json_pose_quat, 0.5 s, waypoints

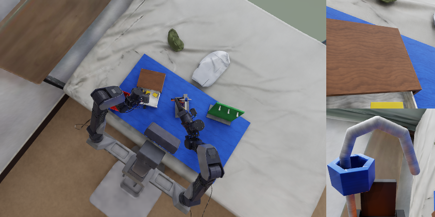R 399 29 308, 51 86 -1, 21 -14 -97, 37. L 373 235 123, 70 -11 -71, 17 -93 32, 24. Camera 208 -14 1204, 13 9 -99, 55 -83 -1
{"right": {"position": [0.399, 0.029, 0.308], "rotation": [0.649, -0.703, 0.101, -0.273], "gripper": 0.037}, "left": {"position": [0.373, 0.235, 0.123], "rotation": [0.118, 0.913, 0.141, 0.364], "gripper": 0.024}}

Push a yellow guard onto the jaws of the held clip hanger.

{"right": {"position": [0.400, 0.028, 0.308], "gripper": 0.000}, "left": {"position": [0.367, 0.205, 0.175], "rotation": [0.337, 0.816, 0.356, 0.305], "gripper": 0.000}}
